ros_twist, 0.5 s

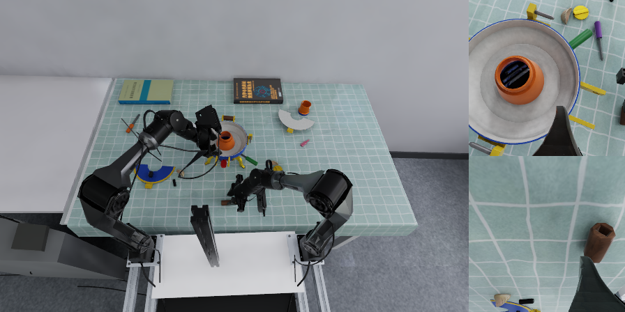R 171 -12 49, -1 49 -87, -100 -3 0, 30. L 297 43 240, 17 -53 -83, -96 -27 -2, 58. Camera -194 -8 968, 52 -2 -85, -1 -100 2

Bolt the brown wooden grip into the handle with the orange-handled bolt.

right_twist: {linear: {x: 0.000, y: 0.000, z: 0.000}, angular: {x: 0.00, y: 0.00, z: 0.00}}
right_gripper: {position: 0.031}
left_twist: {linear: {x: 0.000, y: 0.000, z: 0.000}, angular: {x: 0.00, y: 0.00, z: 0.00}}
left_gripper: {position: 0.058}
